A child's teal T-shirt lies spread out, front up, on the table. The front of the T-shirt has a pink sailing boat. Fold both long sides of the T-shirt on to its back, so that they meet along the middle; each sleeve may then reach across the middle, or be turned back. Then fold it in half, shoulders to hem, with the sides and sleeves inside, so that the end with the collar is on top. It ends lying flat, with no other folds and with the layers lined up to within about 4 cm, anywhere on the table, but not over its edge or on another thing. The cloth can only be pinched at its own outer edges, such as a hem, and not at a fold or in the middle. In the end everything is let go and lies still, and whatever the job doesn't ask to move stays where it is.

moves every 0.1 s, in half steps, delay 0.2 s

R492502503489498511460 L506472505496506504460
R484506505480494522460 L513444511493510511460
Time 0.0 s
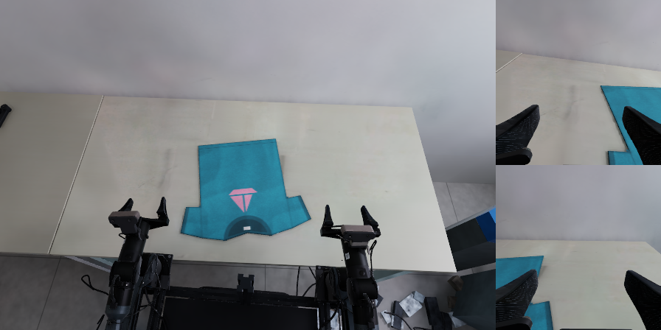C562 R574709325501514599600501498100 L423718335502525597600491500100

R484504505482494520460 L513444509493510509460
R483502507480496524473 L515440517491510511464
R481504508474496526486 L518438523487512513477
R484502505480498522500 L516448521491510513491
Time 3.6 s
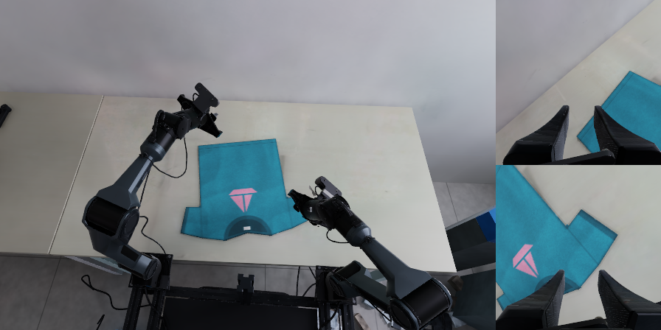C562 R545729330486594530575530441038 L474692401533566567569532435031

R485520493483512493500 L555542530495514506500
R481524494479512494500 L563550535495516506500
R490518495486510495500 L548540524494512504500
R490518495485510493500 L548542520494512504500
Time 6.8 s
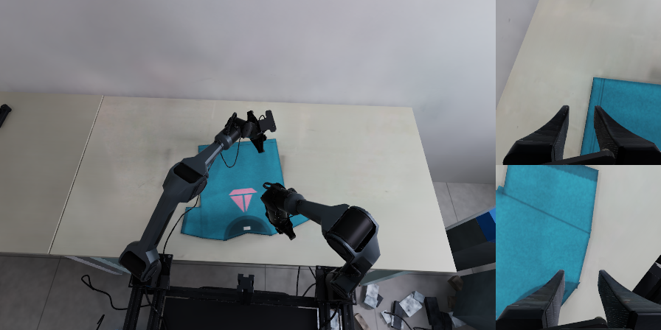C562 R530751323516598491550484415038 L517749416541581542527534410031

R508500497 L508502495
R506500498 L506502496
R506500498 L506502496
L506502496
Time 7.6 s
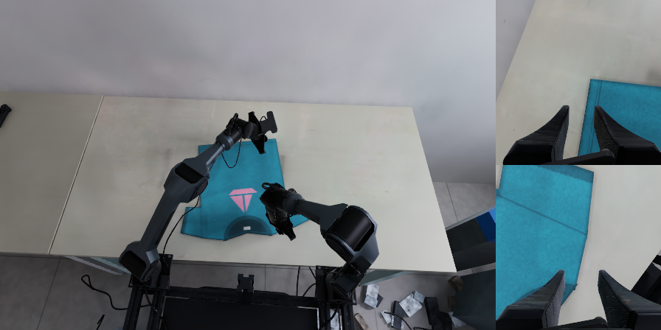C562 R530751322518598490549482415038 L518749416541581541526533409031

hold
R500504500 L502506502
R502508500 L506510503
R502508500 L504510504
R502510500 L506510503
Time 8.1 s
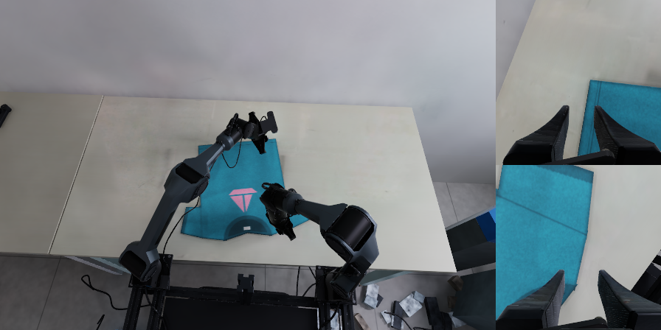C562 R531751322519598489549482415038 L519750416541581542526533409031

R502514500 L508510503
R504512500 L506508502
R506514498 L506510502
R506516496500502500500 L506512503
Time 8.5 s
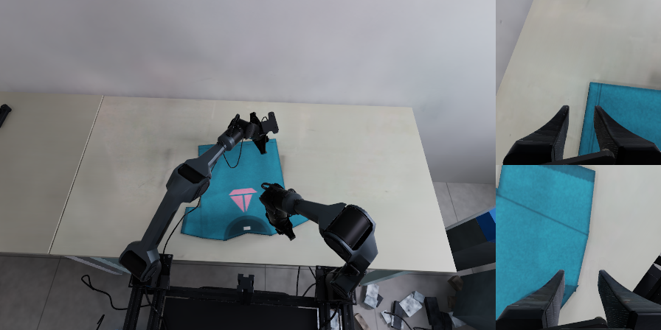C562 R530752323518598490549482415038 L520751417541581541526533409031

R506516496 L504510504
R506518496 L502512502
R506520496 L500514502
R506518496 L500512504
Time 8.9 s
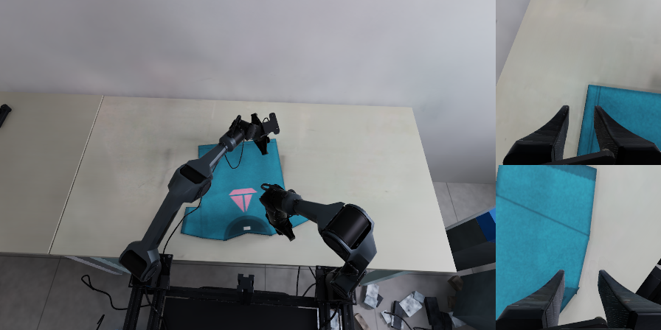C562 R530753322518598490549482415038 L521753417542581541526533409031

R506518496 L500512504
R506520498 L500510504
R504518498498502500500 L500506504
R506518496 L500510506
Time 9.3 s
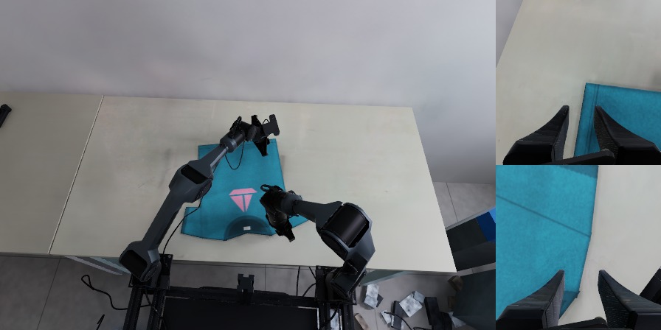C562 R531756322518598490549482415038 L521756416541582540526532409031

R505518494 L501516508
R505518494 L499518508
R505520494 L499516508
R505522494 L501510512
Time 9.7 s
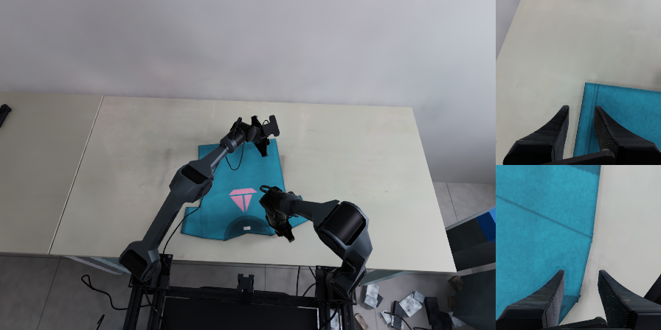C562 R531758322518598489549482415038 L521759417540582540526531409031

R505518494 L501506512
R505520494 L499512510
R500500500 L500500500500500500500
R500500500500500500500 L500500500
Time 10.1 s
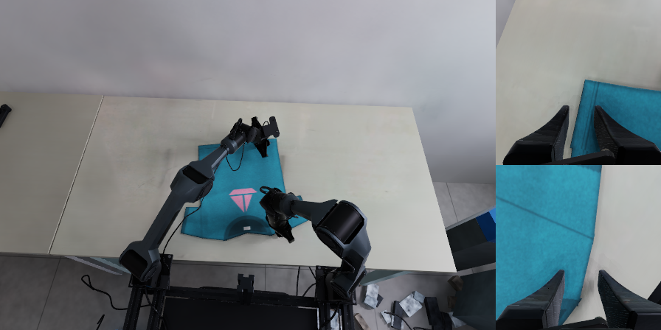C562 R531759322518598490548482414038 L521759417541582540526532409031

hold
hold
hold
hold
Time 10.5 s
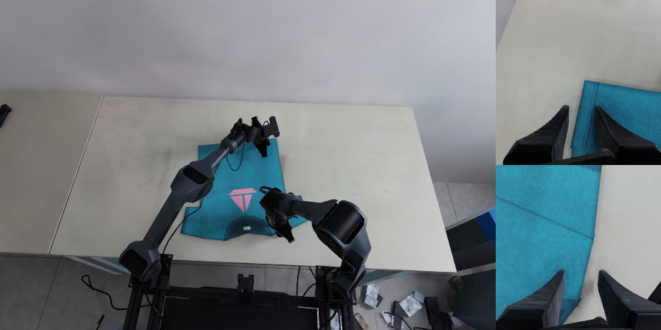C562 R531759322518598490548482414038 L521759417541582540526532409031

hold
R500502500500500500462 L498502500500500500470
R500502500500500500462 L498502500500500500470
R500502500500500500478 L498502500500500500484
R500500500500500500488 L500502500500500500489
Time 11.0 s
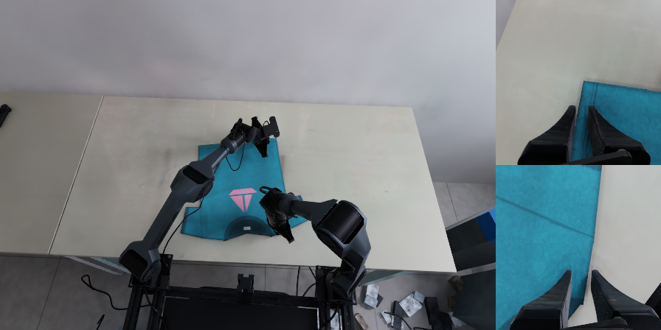C562 R531759322518598489548482414013 L521759417541582540526532409012

R500500500500500500488 L500502500500500500489
R500500500500500500488 L500502500500500500489
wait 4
R500482502504500506490 L497478506501500492490
R500464504509500509490 L495454512503500484490
R509430513517500513490 L484410527506500469490
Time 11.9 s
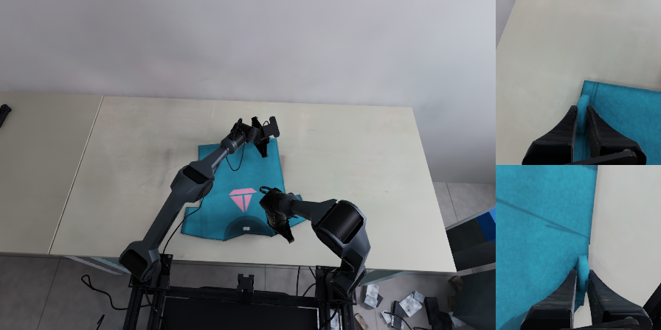C562 R531759322518598490548482414012 L521759417541582539526531408012

R518404523523500514490 L471370542509498461490
R535390539529498510490 L454350552511494459490
R550386552532494503490 L442348555511490459490
R556386570536488497490 L434356552509486463490
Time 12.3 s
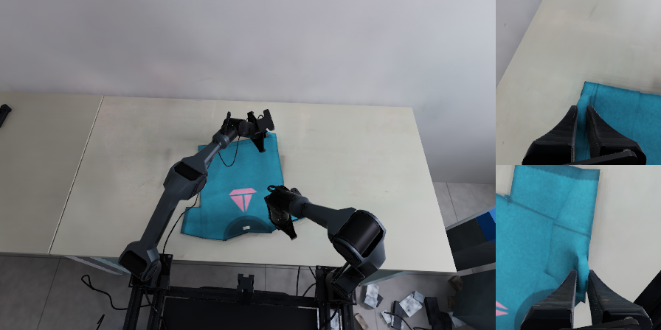C562 R532743327509599504549499413012 L517742422557572541533526409012

R555382582538480495490 L430364550507484465490
R554384590538474495490 L427374544506480469490
R554386594536468493490 L427380540504478470490
R550390596533462491490 L427386536502474472490
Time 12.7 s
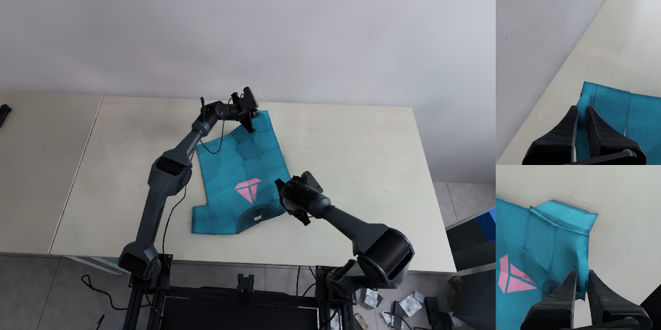C562 R540726341509596525558516420012 L505722431564558550547522414012

R548392598529458490490 L427390534500472470490
R547394603527456486490 L426394532502470470490
R543396605527454484490 L424396530504468470490
R539400605524456480490 L424396528506466473490
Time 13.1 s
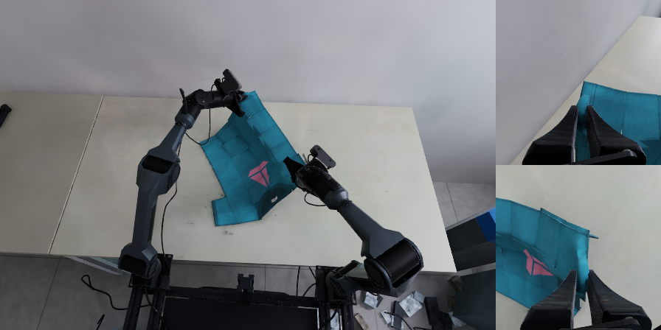C562 R547711355507591540573523436012 L495709436564550558560514421012

R533406608522456478490 L426396526508464477490
R527406610524458480490 L430396522510464481490
R523406610524458480490 L429398520511462485490
R519404611526460480490 L431402518511462489490
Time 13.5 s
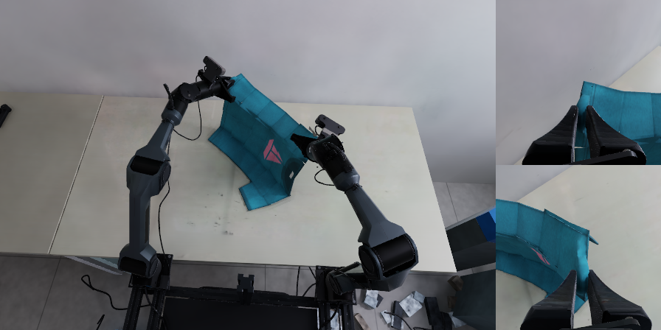C562 R553697373505585553588521458012 L484695441558541570575507434012

R515400611528460480490 L431402516509460493490
R509394606527460484490 L432394506506460498490
R504386598523462488490 L433380495504460500490
R503422556517466491490 L441408465500464502490
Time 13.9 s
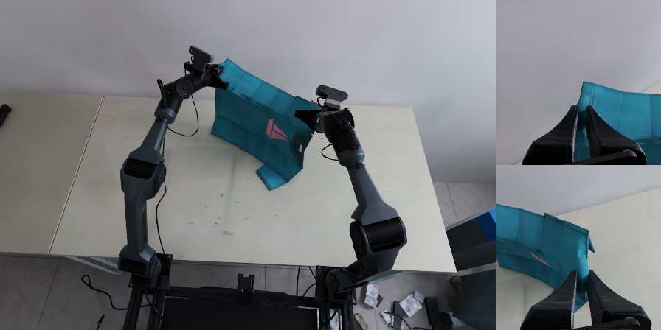C562 R555682393501576565597515481012 L474683444543538582587505452012

R501460516511470493490 L451446436498468502490
R500486496507474493490 L466478431496476502490
R499496486506480496490 L474498430496480504490
R500498480506482498490 L476504428496482504490
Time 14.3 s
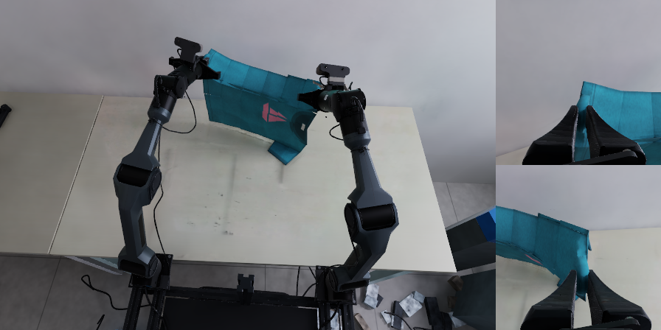C562 R555676400492574567599511499012 L465674436527542587595505469012

R500500474506484500490 L475504422498482504490
R501494482508488499490 L481494441502486502490
R498496480506490500490 L483496441500488502490
R498502476504490500490 L483502437498488502490
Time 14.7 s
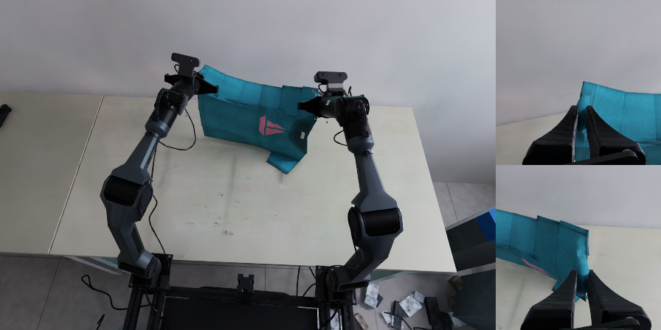C562 R554680396488575565599510508012 L461679424517548586597506478012

R498508470500488500490 L482512427494486502490
R500502476502490500490 L485508441496488502490
R498504470500492502490 L485512441492490503490
R497508460498494502490 L482518433490490505490
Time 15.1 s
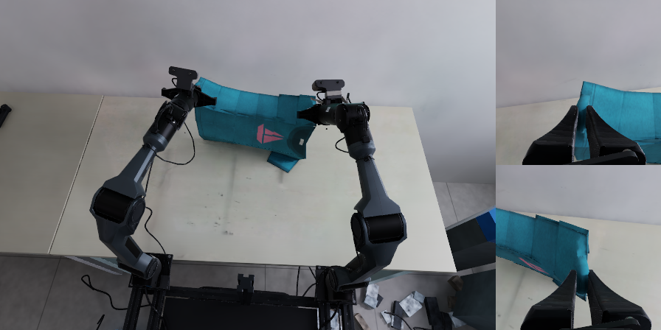C562 R553684391485577561599509514012 L459683412510552585599506485012

R494514452496494502490 L480524423486490505490
R495506462 L483516441490492505490
R492510454496496502490 L483520443490496505490
R487516443492498503490 L485526439488498505490
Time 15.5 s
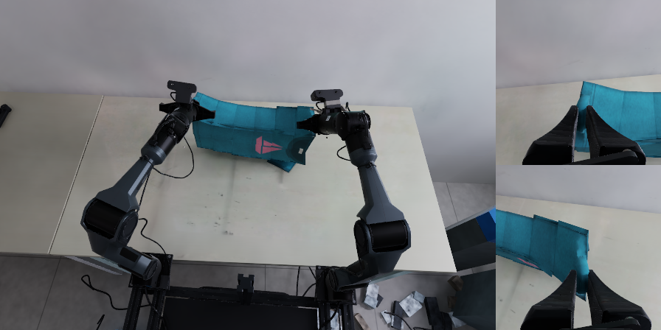C562 R553689384483581556598510515012 L457688401505559581599507488012

R484524431488498505490 L484534431484498505490
R487518443492498505490 L488524447488498503490
R487524443490500505490 L489530445488498501490
R487530441488500505490 L489536441486498501490
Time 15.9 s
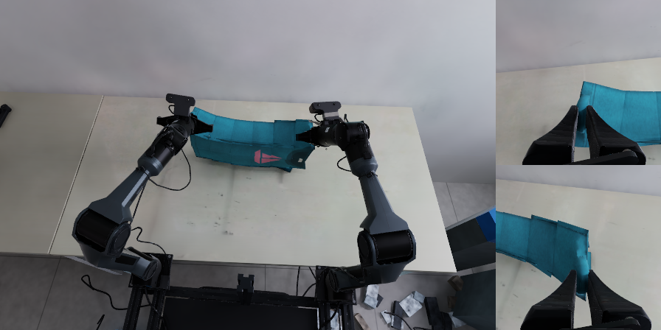C562 R552694376483584551598511515012 L455694392503565576599509488011

R484538433485500507490 L488546433482498501490
R488528447489500507490 L490534447486498503490
R488532449489500507490 L490536449488500503490
R487538445488500505490 L490542447488500501490
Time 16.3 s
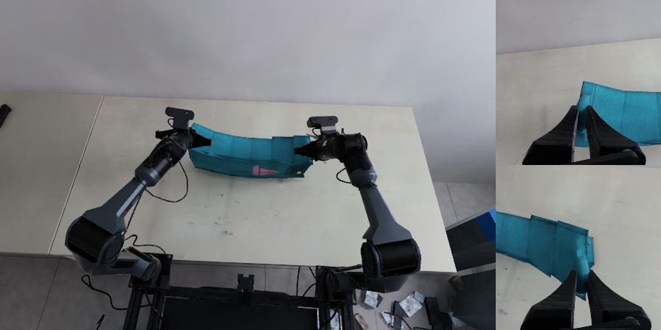C562 R551702366481588543598514514012 L454701383502572570599509487011

R485548439484500505490 L487552441486500501490
R488534455491502507490 L492540454490498501490
R489536459491502507490 L492540456494498500490
R486542457491502507490 L492544452496498500490
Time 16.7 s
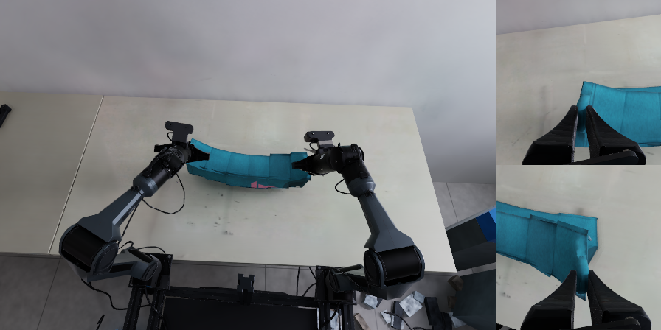C562 R550710357481592533598516512012 L452710374501577563599509487011

R486552449489500507490 L490552447496500500490
R487538461493500507490 L495536462
R487538463495500506490 L495536464500502500490
R487544459495502506490 L495542462
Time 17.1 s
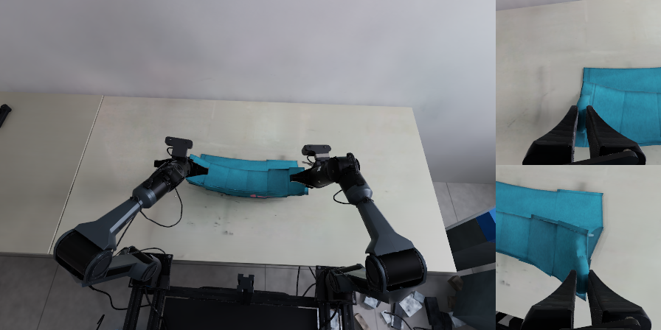C562 R549720349479595525598519510012 L450719365500581559599509487011

R486554453491502507490 L494552454
R489540463492502505490 L495538466502502500490
R489540465496500504490 L497538466
R487548461498500504490 L497544464502502500490
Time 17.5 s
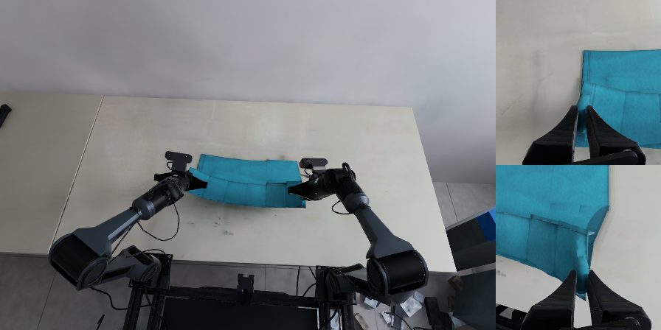C562 R547729341478596518597521509012 L449728357500582558599509488011

R486558453498500504490 L494556456500500500490
R487542465 L495542466
R489542467502502506490 L497544466498502500490
R487546463502502506490 L497552462496502500490
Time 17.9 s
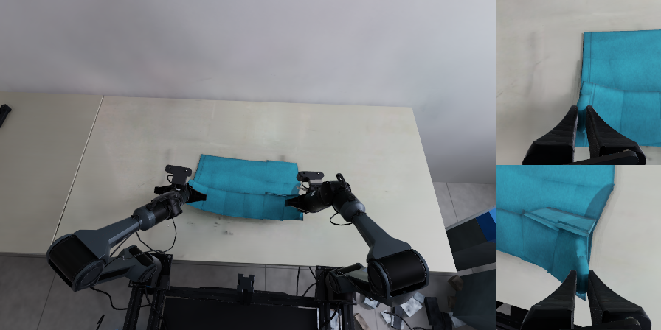C562 R546738333478596515597521508012 L448737350500583556599509487011

R488554457 L495562458492502503490
R489542467 L495552466492502503490
R490534473 L498544470492502503490
R488530477 L500540474492502503490
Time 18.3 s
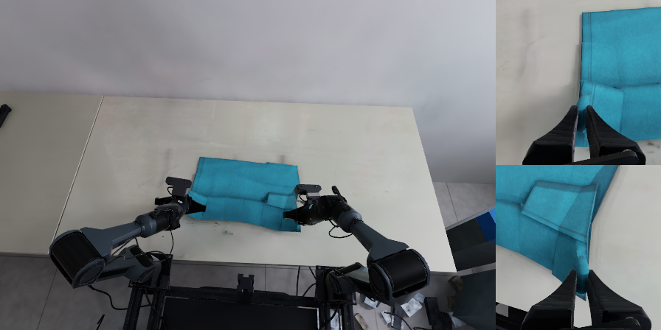C562 R545747326477596514597522507012 L447746343499585553599509487011

R488528479 L500538476492502503490
R490526481 L500532478494502502490
R493522485 L501526482494502502490
R493518487 L499522486494502502490
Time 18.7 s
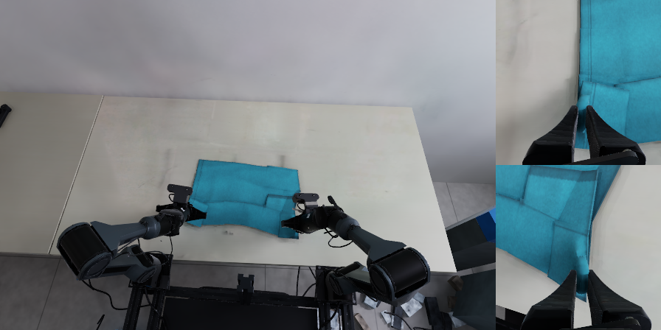C562 R543751323476596516597523508012 L447751339500587549599508486011

R495516488 L499520488496502502490
R495516488 L499518488496504504490
R497516488 L497518488
R497514488 L497518488496504504490
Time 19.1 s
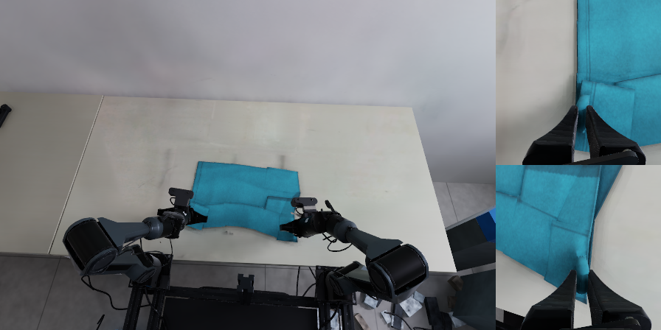C562 R543754320476596516597523508012 L447755337500588547599508486011

R497512490 L497514490
R498508494 L500508494
R500504496 L498506496
L498504498
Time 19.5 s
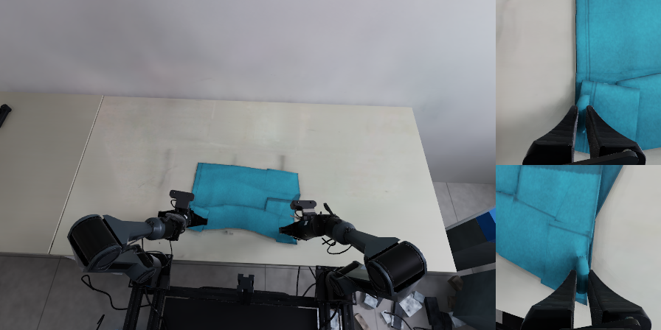C562 R542756319476596516597523508012 L447756336499589546599508486011

L498504498
L498504498
L498502498
hold
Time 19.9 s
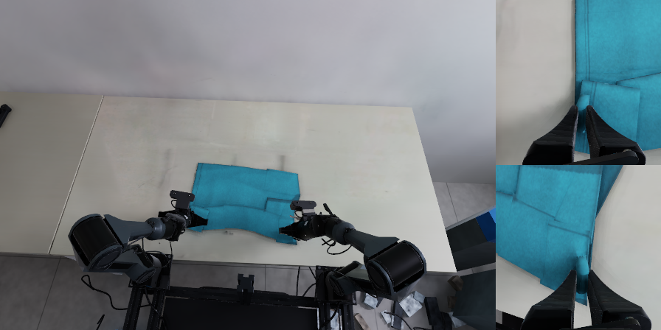C562 R542756319476596516597523508012 L447757335499589546599509485011

hold
hold
hold
R500500500500500500527 L498500500500500500528
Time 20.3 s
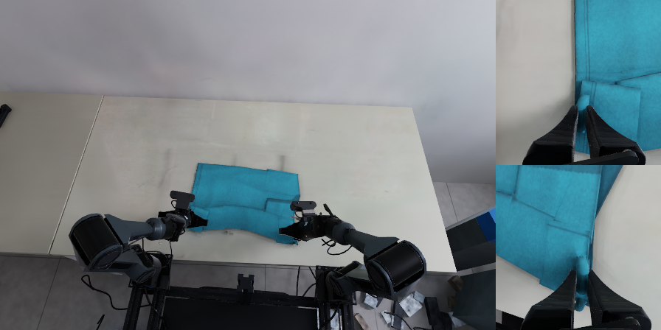C562 R542756319475596516597524508012 L447757335499589545598509485011

R498500500500500500527 L498500500500500500528
R498500500500500500519 L500500500500500500520
hold
hold
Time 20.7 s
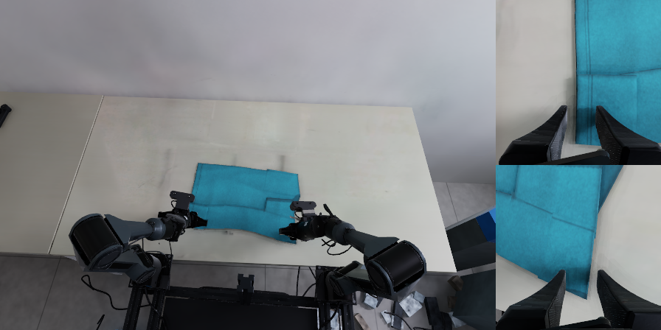C562 R542756319475596516597523508037 L447757335499589545598509485038

hold
hold
hold
hold
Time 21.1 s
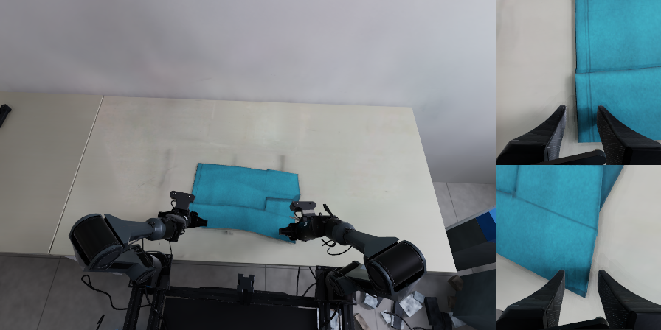C562 R542756319475596516597523508037 L447757335499589545598509485038

R516470501 L510474501500506500500
R532442501502502498500 L520450500498514502500
R547436510503502494500 L542450521496528504500
R558446519505504492500 L555464538495538506500
R542466519505502494500 L545478534498530502500
